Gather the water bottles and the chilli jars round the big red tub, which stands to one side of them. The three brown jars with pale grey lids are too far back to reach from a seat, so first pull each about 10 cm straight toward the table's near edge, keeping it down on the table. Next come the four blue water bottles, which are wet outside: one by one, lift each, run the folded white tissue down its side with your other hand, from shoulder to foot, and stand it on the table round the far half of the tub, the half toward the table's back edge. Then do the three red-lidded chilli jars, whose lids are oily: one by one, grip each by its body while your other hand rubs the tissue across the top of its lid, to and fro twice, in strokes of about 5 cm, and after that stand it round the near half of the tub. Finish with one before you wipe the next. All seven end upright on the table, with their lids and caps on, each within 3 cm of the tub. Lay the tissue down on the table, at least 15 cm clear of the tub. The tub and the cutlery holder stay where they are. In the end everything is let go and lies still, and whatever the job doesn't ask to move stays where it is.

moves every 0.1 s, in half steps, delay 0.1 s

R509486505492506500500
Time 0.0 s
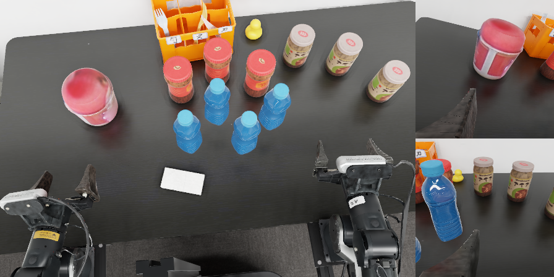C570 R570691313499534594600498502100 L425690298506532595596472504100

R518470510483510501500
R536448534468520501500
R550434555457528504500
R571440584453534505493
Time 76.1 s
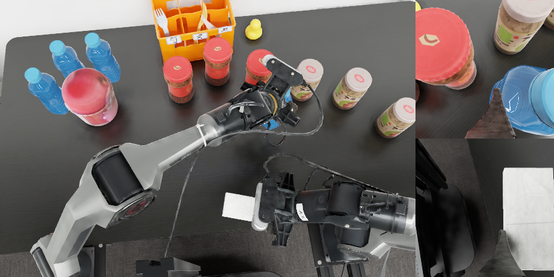C570 R524701278448585510517499599049 L539699341538582543577498436054

L500494500
L500496500
L500496500
hold
L500496500
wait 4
L490476499
L480454496502498499490
L450440491502510501490
L425434486502524501490
L414448489502540501490
L417464490502550499490
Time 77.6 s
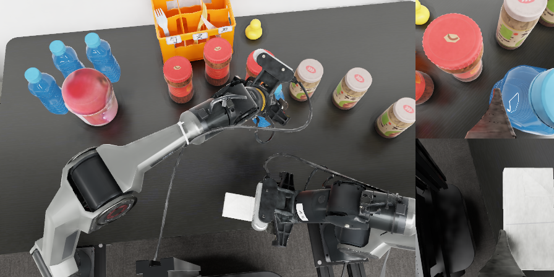C570 R524701278448585510517499599049 L533691339540582541573499432054

R505486526501512498490 L428478489504556499490
R510470555499524498490 L436484485502558499490
R518446599499530496490 L434486482502564499490
R522430628498530493490 L430486477501568498490
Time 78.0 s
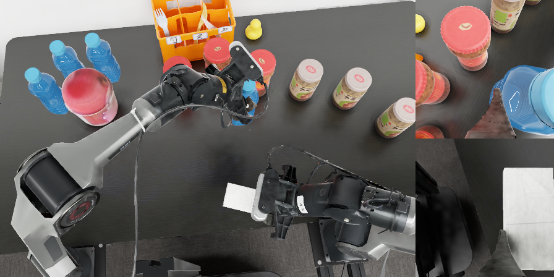C570 R524697284449585515526499597049 L517686338551582527548499412054

R523420645497518491490 L411486471500572500490
R521418651493508489490 L398488465498574499490
R504422647493496489490 L406490465496554499490
R484430642492490491490 L422492466494534498490
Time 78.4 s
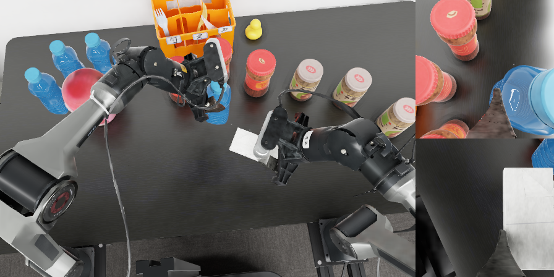C570 R528683309456587521538497593049 L501684337557582508513501401054

R466454605493488494490 L459496471492514498490
R456478568494490498490 L487498475492508498490
R468496530494494498490 L503500478492504498490
R483504509496496499490 L506502481491504495490
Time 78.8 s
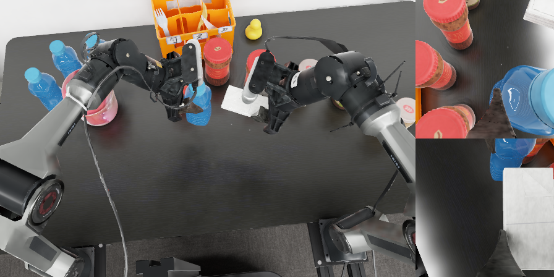C570 R523675327458589517533498594049 L493682336557582504504502400054

R494506498 L506502481491504495490
R499506498 L508502481490504497490
R501506498 L505502485492502498490
R499506498 L503502490
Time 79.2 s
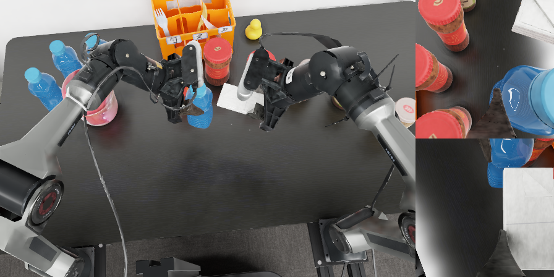C570 R521674328458589516532498595049 L494682334558581502503500400054

R499506498 L502502494
R501504498
hold
hold
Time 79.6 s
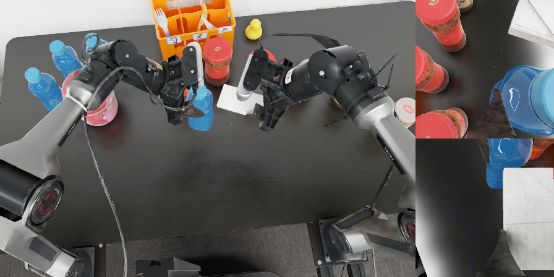C570 R521675327458590515532499595049 L494683333558581501503499400054

hold
R486502504
R472502508
R463500512
R464496516
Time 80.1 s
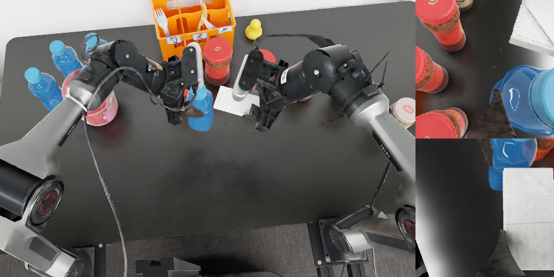C570 R519676327458590513531500595049 L494683333558581500503499400054

R483516516
R498538512
R503568509
R504588507 L504496499
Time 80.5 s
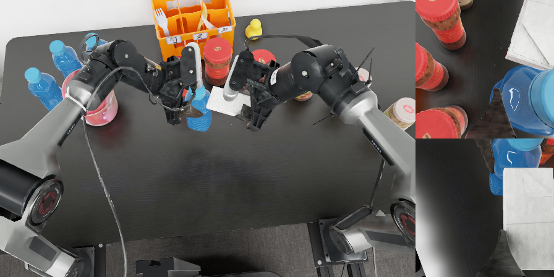C570 R516678328459590513531500595049 L493683333558581501503498400054

R500596508 L508494500
R499596510 L506494500
R496592513503504503490 L504494501
R496590513503504503490 L504496501
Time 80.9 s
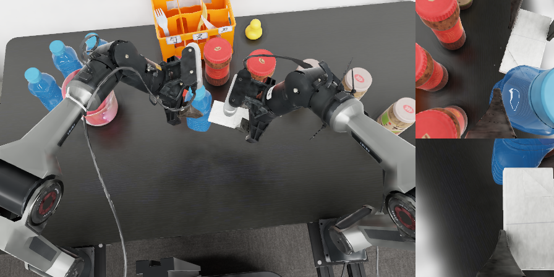C570 R516695327459591512531501595049 L493683333558581500503498400054

R498574514505504504490
R498558512505502504490
R515540505505502504490
R534530500
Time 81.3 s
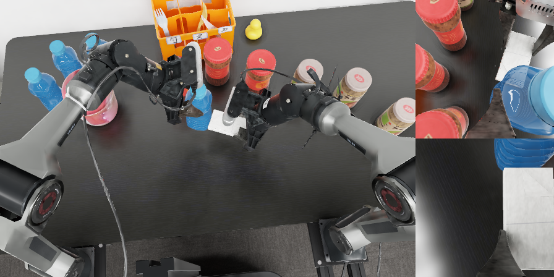C570 R516707327459590512531501595049 L494683333558581501503499400054

R530518499
R518508501 L496504501
R507498506 L493504502
R506494508 L493504502
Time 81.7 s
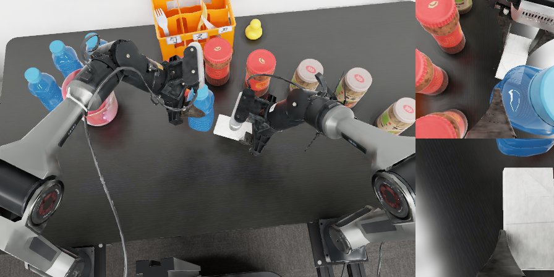C570 R520711326458590512531502595049 L494682333559581500502499400054

R507494506 L495504503
R505496506 L495504503
R503496503 L495504503
R501498502 L496504501
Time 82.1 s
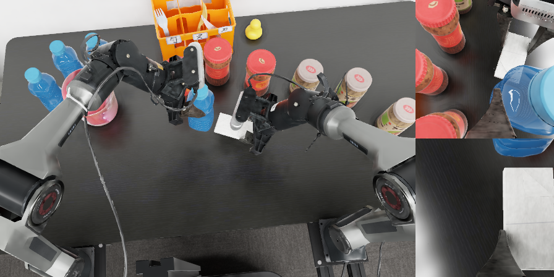C570 R520711327458590513531501595049 L494682333559581500502499400054

hold
hold
hold
hold
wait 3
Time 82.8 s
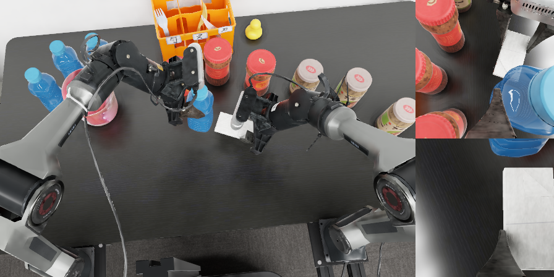C570 R520710327458589514532500595049 L494683333559581500502498400054

hold
R519490485500510500490 L472500504500492500490
R538480472501522502490 L441500507500482500490
R539464455502536507490 L395502529501452498490
R530452450504544507490 L364502549503426497490
R516446453504542507490 L357506578504408495490
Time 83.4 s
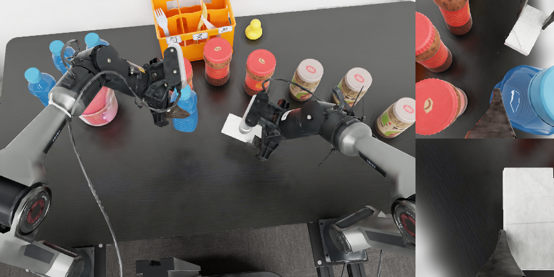C570 R525706322457588521544500590049 L482683334557582508517498402054

R507448456504538507490 L362508598504400493490
R502452459503532505490 L375516617506406493490
R500454460503526505490 L383524625506414495490
R499458462499514502490 L406536611505440497490
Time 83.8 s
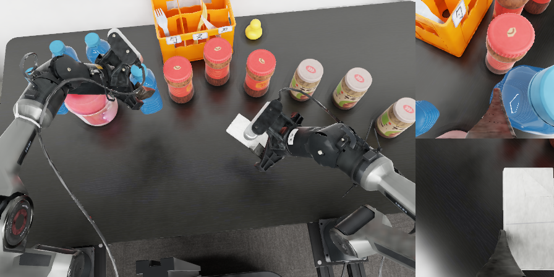C570 R526698316458585532560500580049 L463685346549580534560498420054

R498460466500502500490 L428548593502460499490
R496472480 L453548565504480501490
R496482493 L473544548504488501490
R498492499 L486534533506494502490
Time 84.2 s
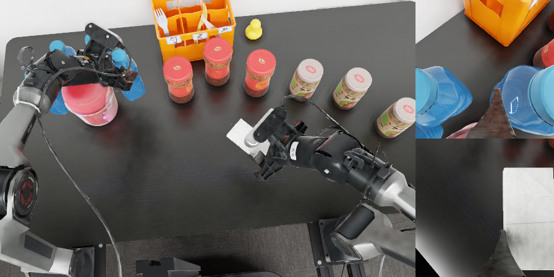C570 R525692310459585534564501577049 L449694361538580546580497440054

R499494502 L493530523
R499494502 L495518515
R499494502 L497512511
R499496502 L497506510
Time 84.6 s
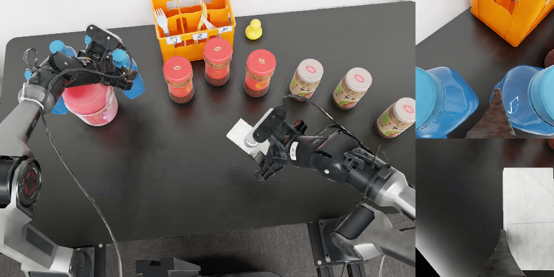C570 R525691310459585534564500577049 L448698364537579548581498441054

L498506508
L496506507
L498506508
L498504506
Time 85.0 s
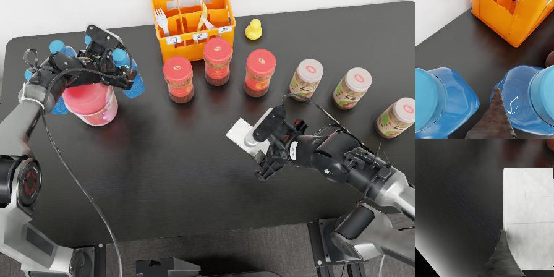C570 R525691310459585534564500577049 L448698364537579549581498441054

L499504504
hold
hold
hold
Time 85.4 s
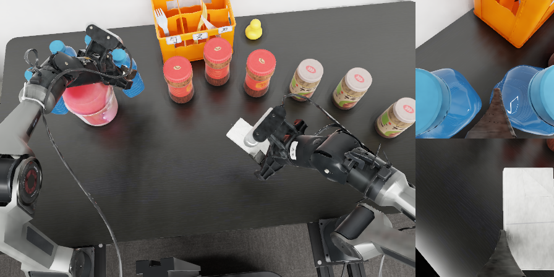C570 R525691310459585534564500577049 L448698365536579550581499442054

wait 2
L501500498498500499514
L501500498498500499511
L494478486498500499507
L488462471
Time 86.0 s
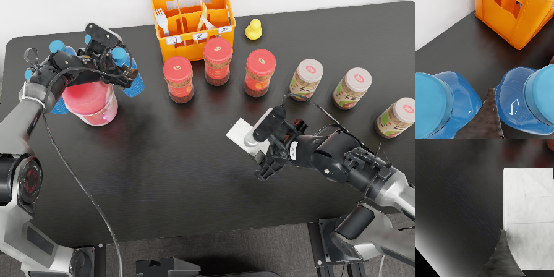C570 R525691310459585534564500577049 L448697365536579550582499442064

L500438446503494497500
L514426425507488492500
L556448410514482488521
L592474409521480485521
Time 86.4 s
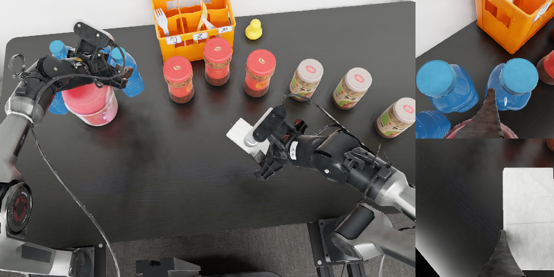C570 R525691310459585534564500577049 L448686358536575556585499447069

L590500429519480487519
L569512452516482490509
L554522468512490493508
L550528471512498495500
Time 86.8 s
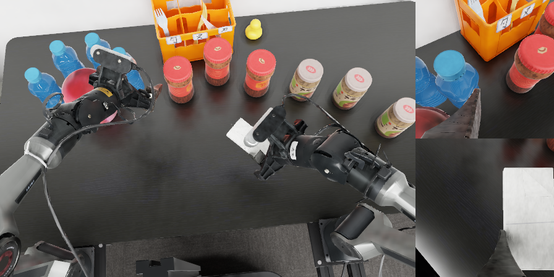C570 R525691310459585534564500577049 L462684348534566567590498457093

L552536472509508497500
L552542472506514500500
L535534481502512501500
L519528487499508502500
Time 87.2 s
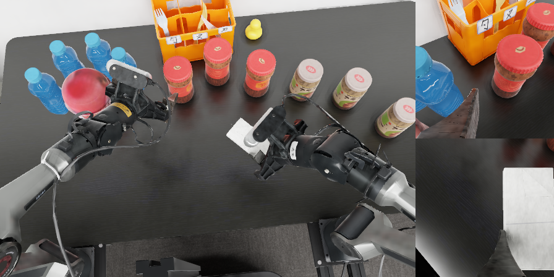C570 R525691310459585534564500577049 L470688344538561570589497455096

L505520491
L502518492
L500518492497504503500
L500518492497504503500
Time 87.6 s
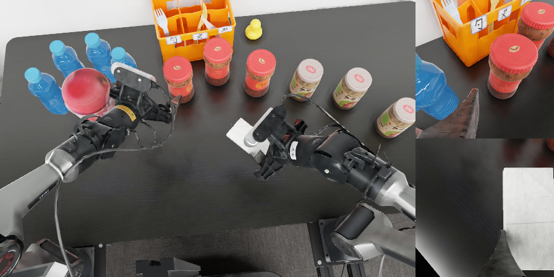C570 R525691310459585534564500577049 L471688344539560570589497454096

L500516492
L500510494
L501504498
hold
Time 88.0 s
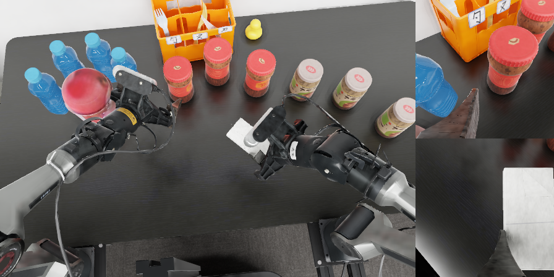C570 R525691310459585534564500577049 L471690343538561569588498453096

hold
hold
hold
hold
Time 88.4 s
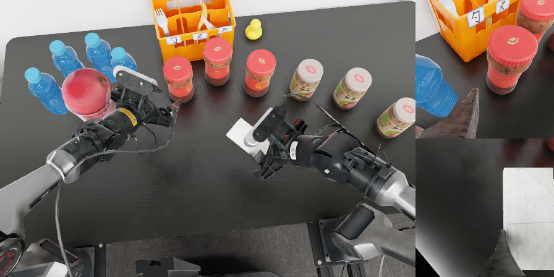C570 R525691310459585534564500577049 L471691343539561569588498452096

hold
hold
hold
hold
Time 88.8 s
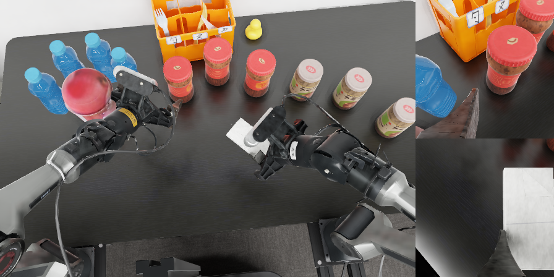C570 R525691310459585534564500577049 L471691343539561569588498452096

hold
hold
hold
hold
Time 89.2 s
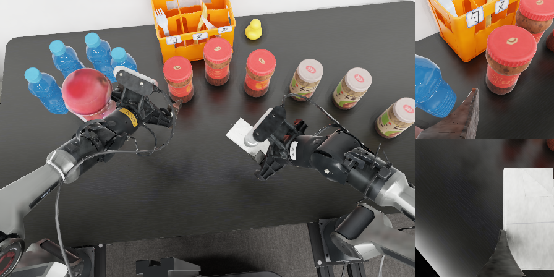C570 R525691310459585534564500577049 L471691343539561569588498452096

L512518522
L524536545
L538558574
L547566594502496499500
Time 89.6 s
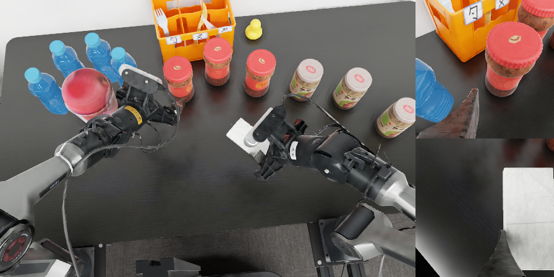C570 R525691310459585534564500577049 L473694345539562568588498452096

L542556584
L532540566
L520516537504498499484
L513500519504500499484
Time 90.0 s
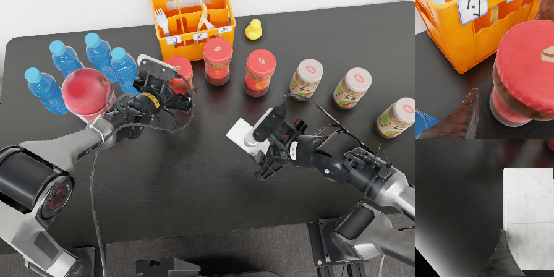C570 R525691310459585534564500577049 L479706359537563568588498453092

L508492509502500499492
L507492504
L508492502
L506494500
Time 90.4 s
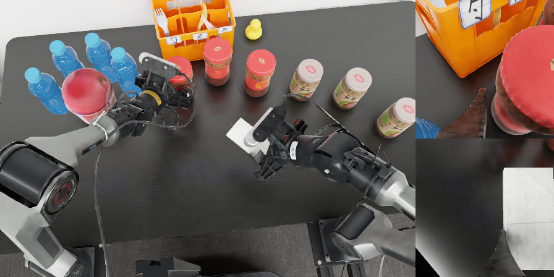C570 R525691310459585534564500577049 L480706360537562569589498454081

L506496500502502501471
L504496499502502501471
L502498501500502500484
L502498501500500500484
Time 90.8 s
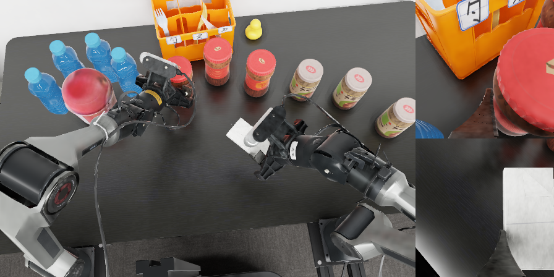C570 R525691310459585534564500577049 L480706360537562569589498454069

L502498501500500500485
hold
hold
hold
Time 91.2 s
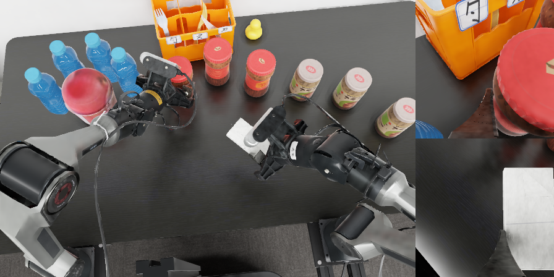C570 R525691310459585534564500577049 L480706360538562569588498453069

hold
L497478489
L494456477500504500490
R479486494499490498490 L486446437500506500490
R457474489497478495490 L477436403505508497490
R424454483492454485490 L471444368508512494490
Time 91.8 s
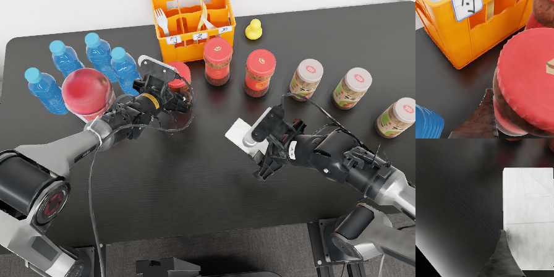C570 R523689310458585533562500579049 L478704353538566565587498452069

R403444477488434478490 L467460346510516495490
R389444473487428473490 L465476339510518495490
R387452472489428474490 L468480344511520493490
R410470479491450481490 L475478382511516491490
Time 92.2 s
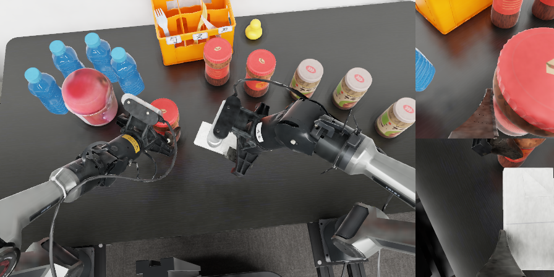C570 R507680308461591515532498595049 L472701326543567561583498444069

R433486486495468488490 L483476418511514491490
R465498492495486494490 L495474461511508491490
R485502493497494497490 L502476486511504493490
R497504495 L506480502508500494490
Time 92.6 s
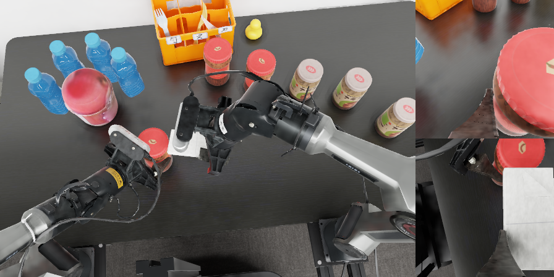C570 R496676306464593507515498599049 L468701312548565559578498438069

R499502496 L505480506508500494490
R499502496 L504480507508500494490
R499502496 L504480507508500494490
R501502496 L505484506506500493490
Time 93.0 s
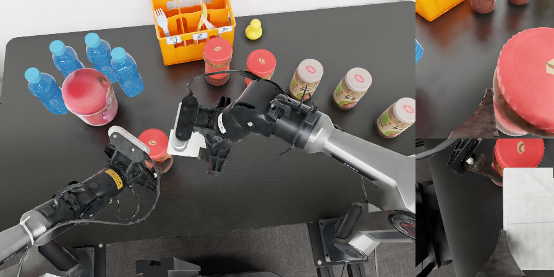C570 R496677306465593506515499599049 L468700311549564559578498438069

R501502498 L503486505506498495490
L501490504
L501496504
hold
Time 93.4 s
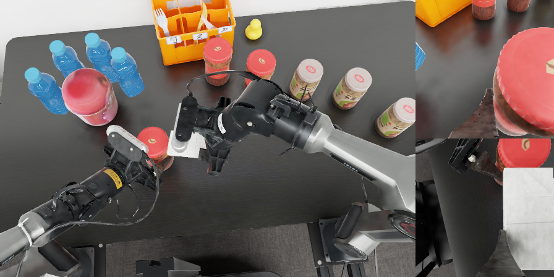C570 R496677306465594506514499599049 L469698312550562561579498438069

hold
hold
hold
hold
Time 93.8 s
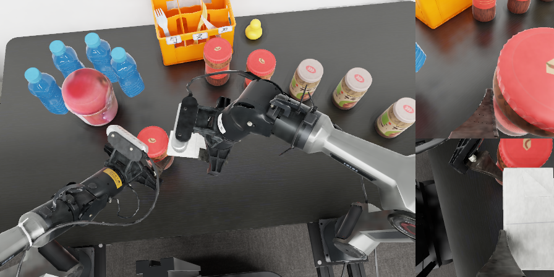C570 R496677306465594506514499599049 L469698312550561562579498438069

R480514502
R463526505
R463534505
R472534508
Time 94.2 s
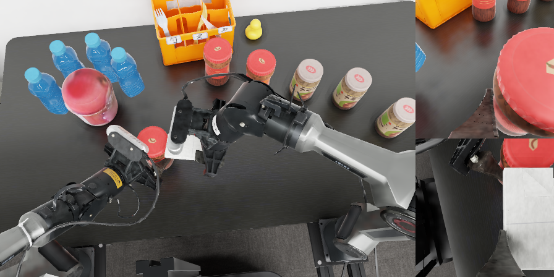C570 R494680306467594504513500599049 L469698312550561561579498438069

R463518526503504505490
R450512541
R439508550 L500496500
R435504556 L502494501
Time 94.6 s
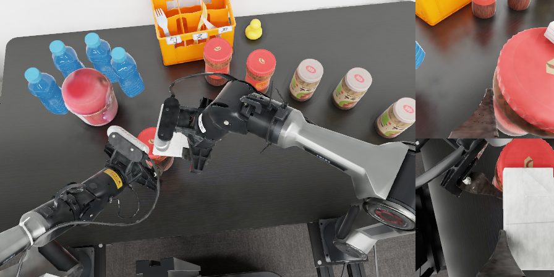C570 R486682309465593505513500599049 L469699312549562561579498438069

R458504542 L502494501
R479504527 L501494502
R521506494 L501494502
R549506471 L501494502
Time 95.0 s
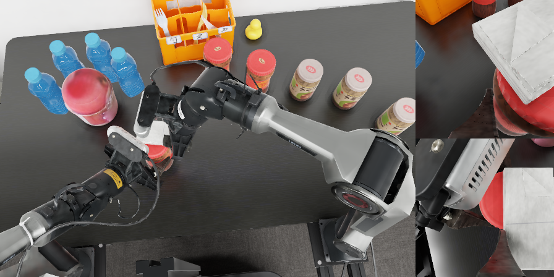C570 R479683314464593505513500599049 L469699312549562561579498438069

R570508454 L501494502
R577508446 L501494502
R558508459 L501496502
R535506475 L499496502
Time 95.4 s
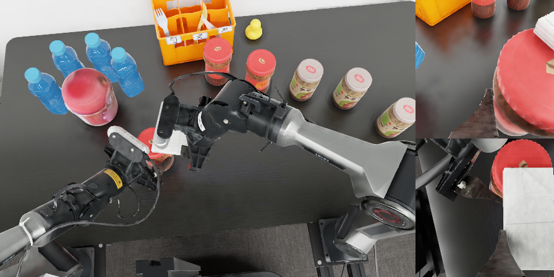C570 R488682308464593505514500599049 L469699312549562561578499438069

R494506507
R465504531
R443504550
R435504556
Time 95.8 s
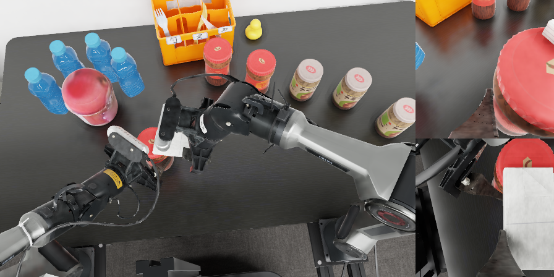C570 R486682309464593505514500599049 L469699312549562561579498438069

R456506543
R479506527
R521508494
R550508471
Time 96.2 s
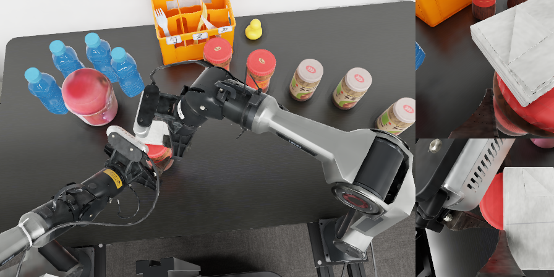C570 R479682314463593505513500599049 L469698312550562561579498438069

R572510455
R579510445
R558508459
R537506476
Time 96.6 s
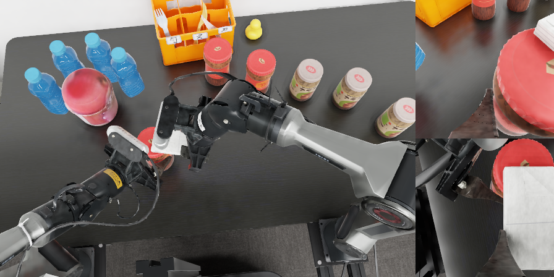C570 R488682308464593505514500599049 L469698312550562561578498438069

R514486494
R504466501
R503468503
R501478504 L499504498
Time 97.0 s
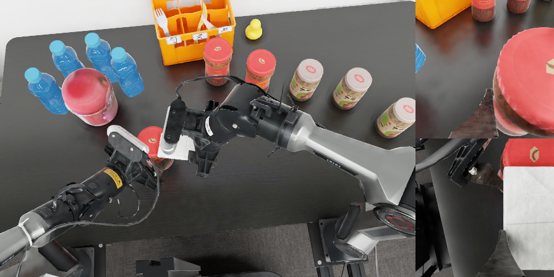C570 R491681306465593504513501599049 L469698312550561561578499438069

R501492504 L499506498
R503496505 L499506498
R501496504 L499506498
R501498504 L499506498
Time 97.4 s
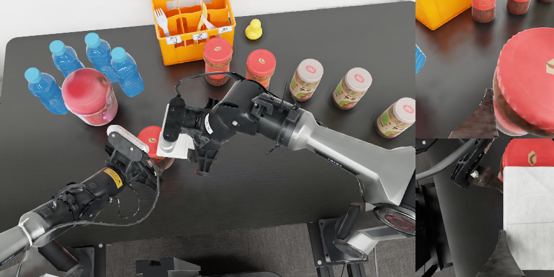C570 R491679306465593504514501599049 L469698312550561562578499438069

R501498504 L499504498
R501498504 L499504498
L499504498
L499504498
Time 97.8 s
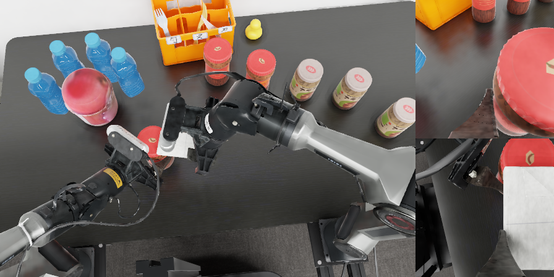C570 R491678306465594505514500599049 L469698312550561562579498438069

L499504498
L499504498
hold
hold
